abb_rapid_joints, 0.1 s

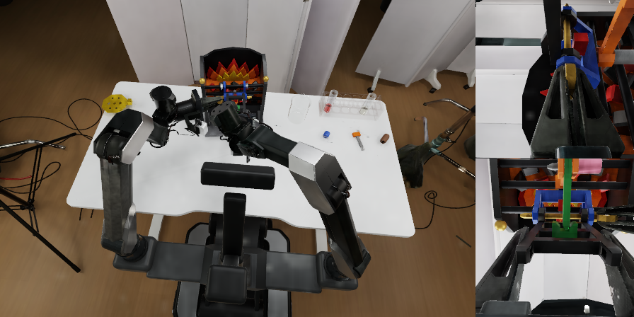R joints 55 123 -104 19 -41 -152, 380 29 243, 89 11 -44, -12 99 1, 60. L joints -14 122 -55 -67 -49 89, 439 94 228, 46 -89 0, 0 0 -100, 7. Camera -163 -15 902, 50 3 -87, 8 -100 1
T_ROB_R: MoveAbsJ [55.5,123.4,-103.7,18.9,-40.6,-151.7], vmax, fine, tool0;
T_ROB_R: g_MoveTo 59.8;
T_ROB_L: MoveAbsJ [-13.9,122.1,-54.6,-67.0,-49.3,89.3], vmax, fine, tool0;
T_ROB_L: g_MoveTo 6.9;

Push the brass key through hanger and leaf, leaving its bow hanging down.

T_ROB_R: MoveAbsJ [55.7,123.2,-103.6,19.0,-40.7,-151.7], vmax, fine, tool0;
T_ROB_R: g_MoveTo 75.8;
T_ROB_L: MoveAbsJ [-14.3,122.4,-55.0,-67.0,-49.3,89.3], vmax, fine, tool0;
T_ROB_L: g_MoveTo 0.0;
